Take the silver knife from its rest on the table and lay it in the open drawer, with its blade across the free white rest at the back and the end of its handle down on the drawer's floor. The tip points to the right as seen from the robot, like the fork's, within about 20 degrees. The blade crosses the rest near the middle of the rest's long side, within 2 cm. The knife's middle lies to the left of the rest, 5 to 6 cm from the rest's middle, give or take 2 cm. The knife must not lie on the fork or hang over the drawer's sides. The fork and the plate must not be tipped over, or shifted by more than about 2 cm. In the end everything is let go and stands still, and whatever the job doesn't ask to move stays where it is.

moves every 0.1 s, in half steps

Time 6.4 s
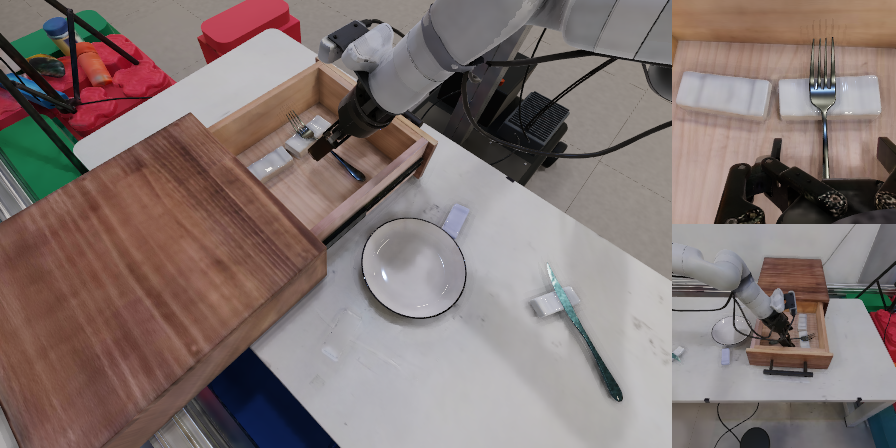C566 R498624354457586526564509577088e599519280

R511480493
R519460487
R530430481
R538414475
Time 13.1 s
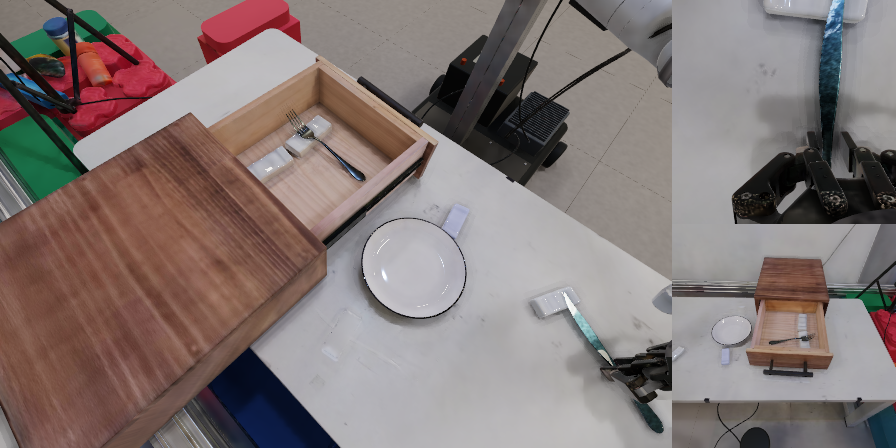C566 R615636250501600500590500543019e691551265

R500500500500500500474
R500500500500500500491
R500500500500500500491
R500500500500500500491
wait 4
R500482500
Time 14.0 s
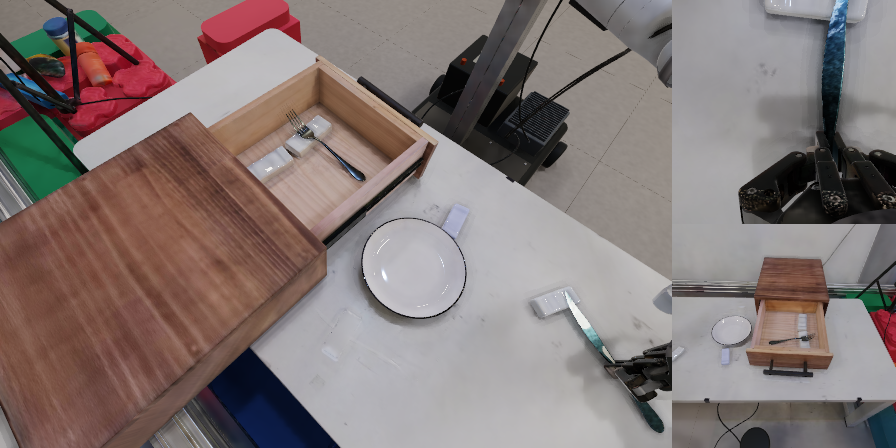C566 R615636250500600500590500543010e691550266

R500466500
R495442502
R489428507e490416524
R463418521499498502491e471392528
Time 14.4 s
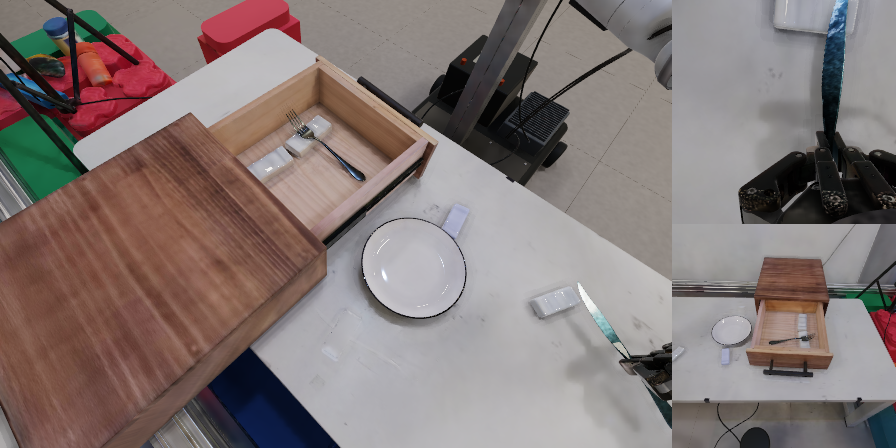C566 R612624252499600500590500544010e688540268

R443416531497496501491
R417434550497494501491
R403454560497494501491
R395466566497494501491
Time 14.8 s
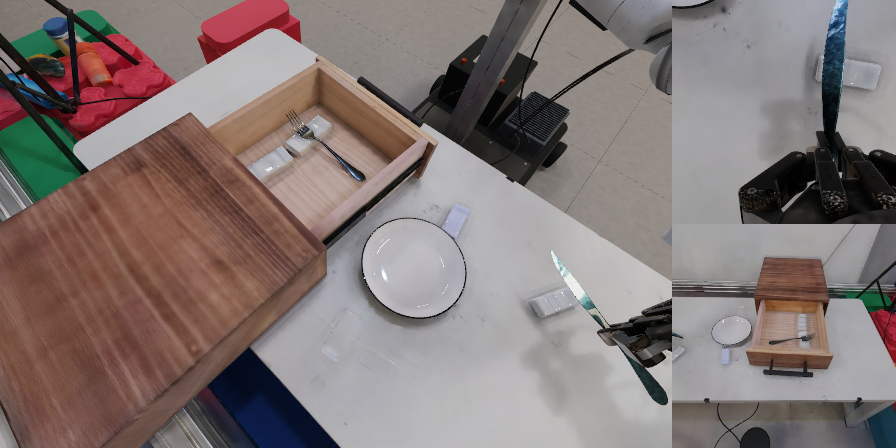C566 R595611262496600499587504548010e676521273

R395468566496494501491
R395468566495494502491
R393468565497492503491
R393466567497492503491
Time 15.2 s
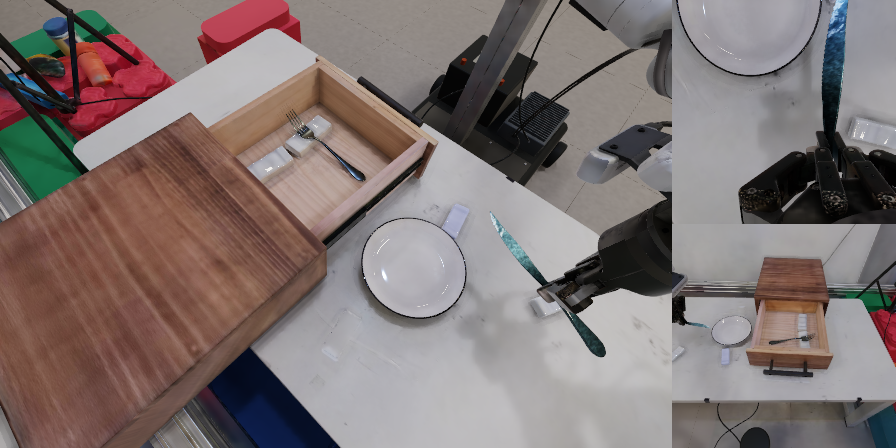C566 R573604276493600497584507554010e658506280

R391466566496492505491
R391470566496492505491
R391472566496490505491
R389478570494490504491
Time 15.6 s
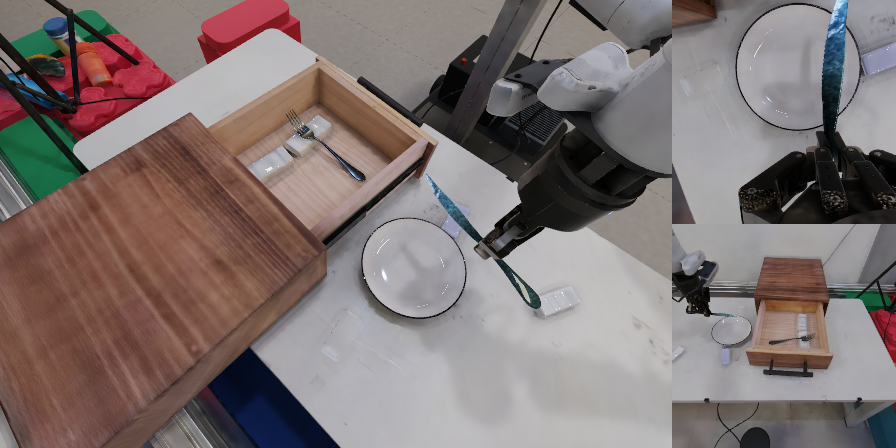C566 R551598289489599494579512560010e640495289

R388484569494492504491e394470551
R387490571497492503491e392482550
R387496571497492503491
R387502571497494503491
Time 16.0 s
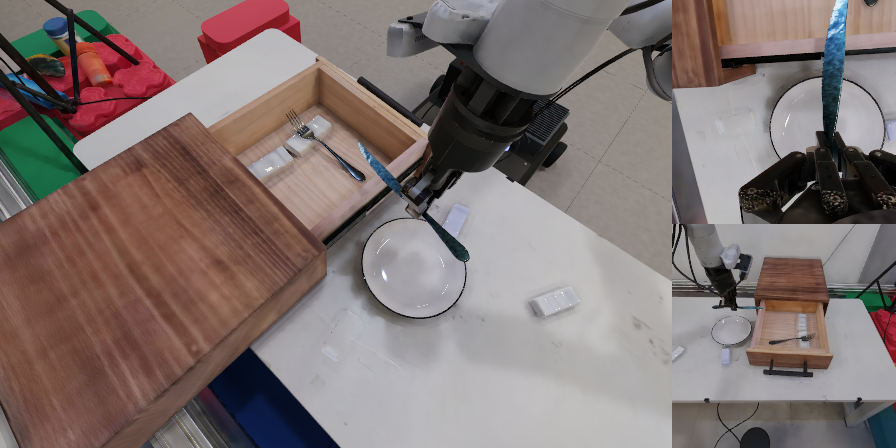C566 R528595303486599491574516565010e619490301

R386504573497494503491
R386506573497494503491
R386506573497494503491
R394508569497496503491
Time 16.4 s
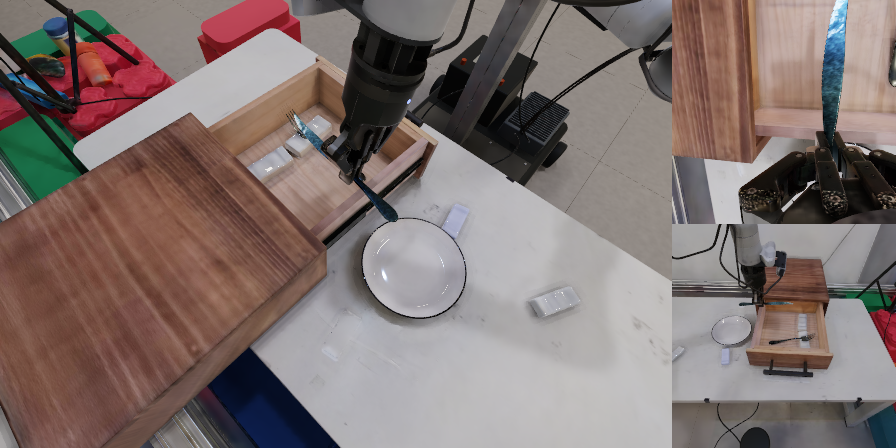C566 R505595316483598489570520569010e599491314

R400512565497496501491
R417516558e414534547
R428520551e424538537
R447520539
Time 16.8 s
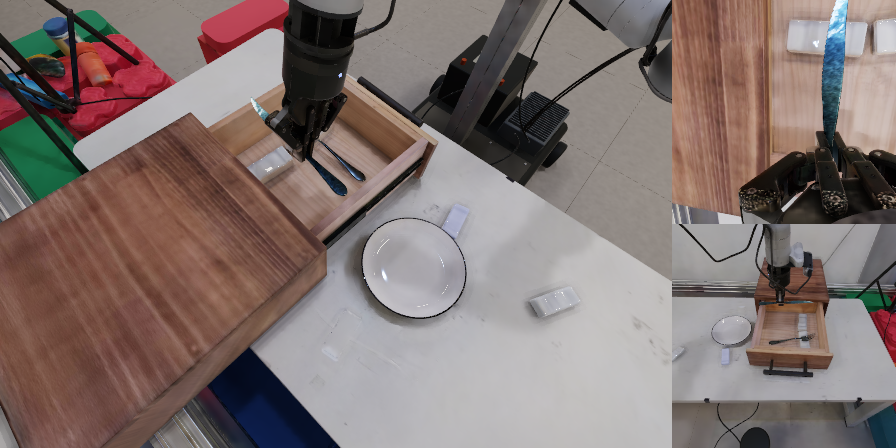C566 R489597327483598488568521570010e583497323

R458518530
R480512516
R494506506
hold
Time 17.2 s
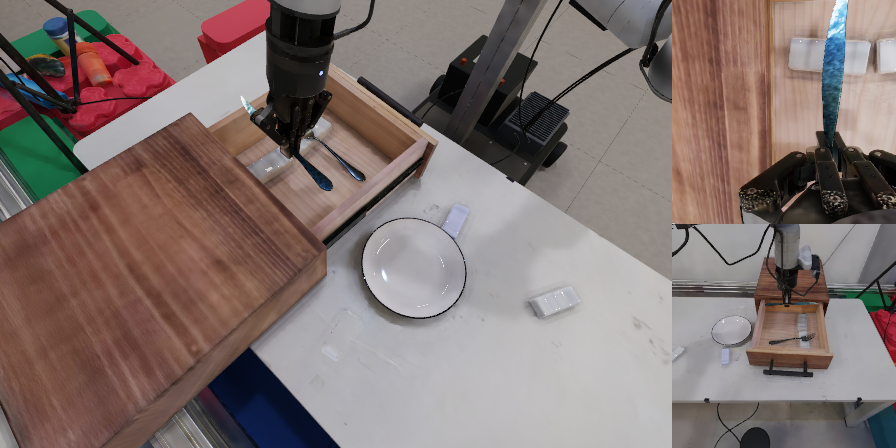C566 R485599330483598488569521570010e578500326

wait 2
R497520501
R496540501
R496560499
R498568495
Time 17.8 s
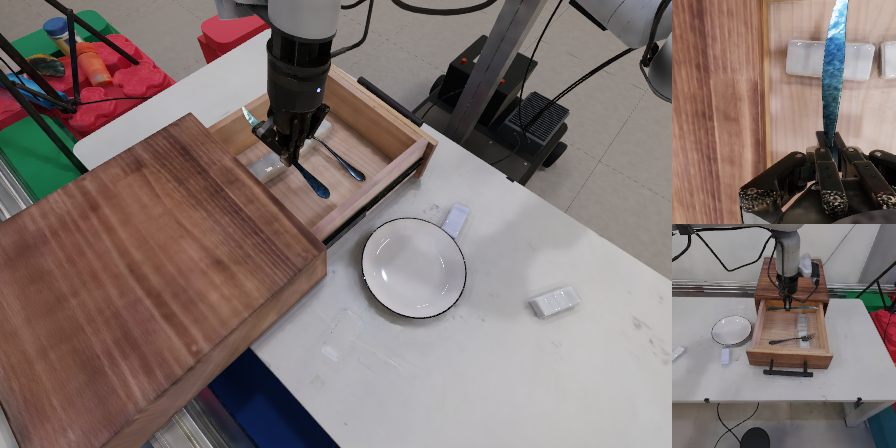C566 R484607330483598488569521570010e577501325

R499568496
R499564496
R499556496
R501550496
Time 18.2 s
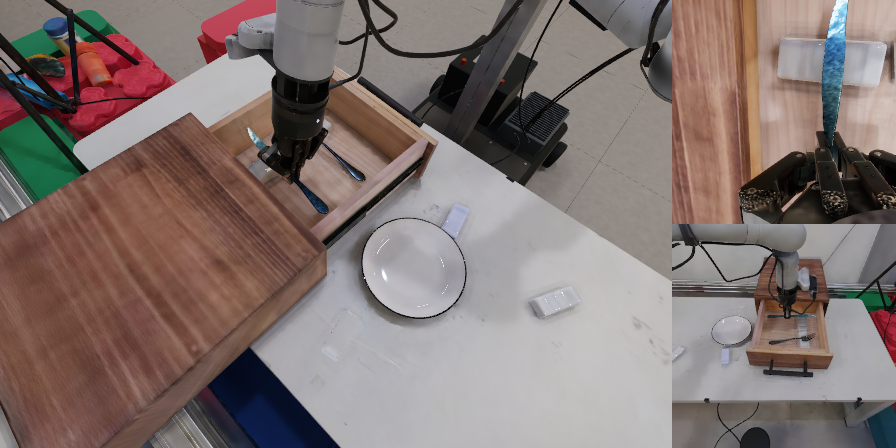C566 R483619330483598488569521570010e574504323

R501540496
R499534496
R499528496
R501524496
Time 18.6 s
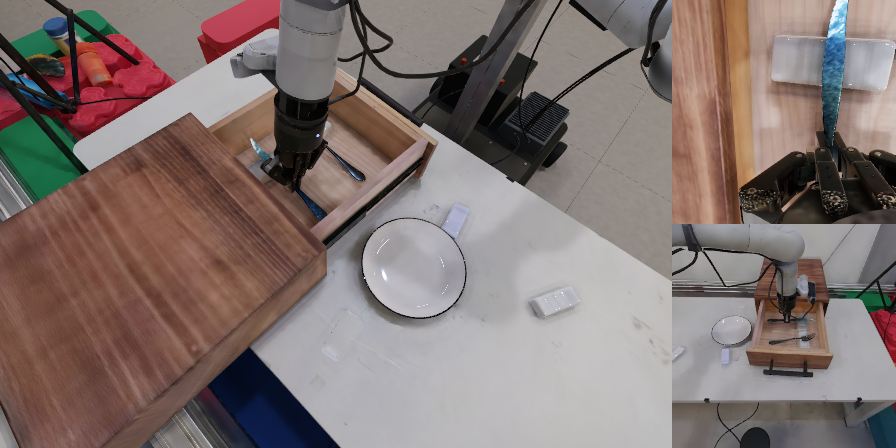C566 R483625329483598488569521570010e572506323

R501512498
R501504498
hold
hold
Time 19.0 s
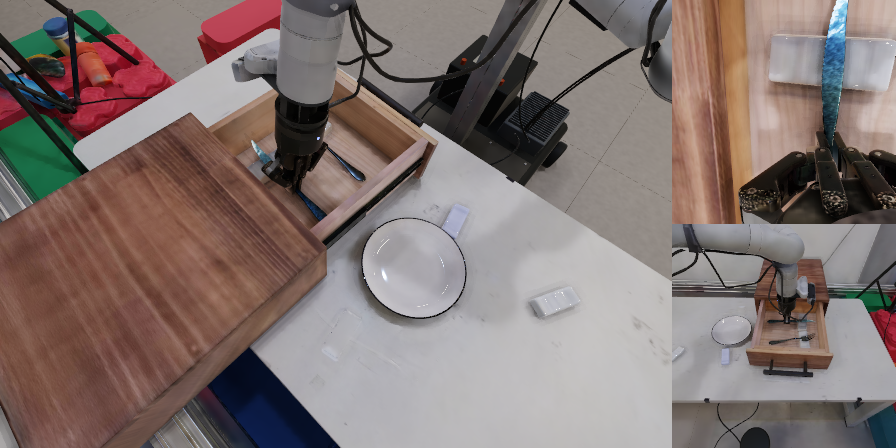C566 R483626329483598488569521570010e572507323

R501500498500498500526
R501500498500498500526
R501500498500500500521
R500500500500500500505
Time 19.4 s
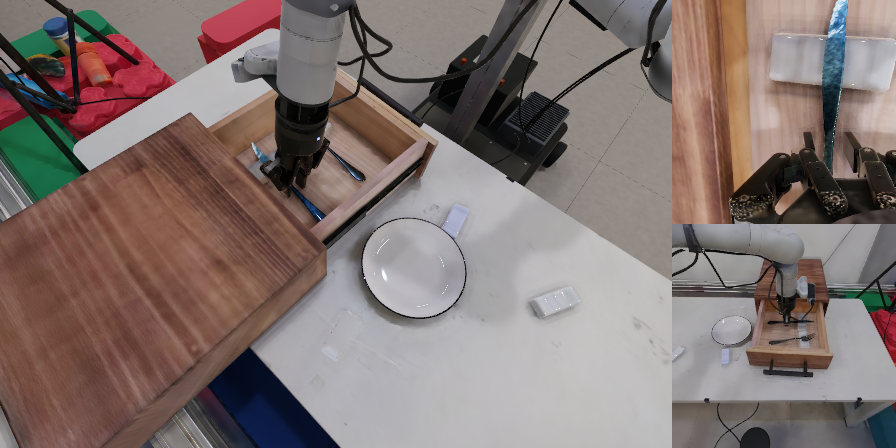C566 R483626329483598488569521570034e572507323

hold
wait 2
R504484501
R507468504
R508440507
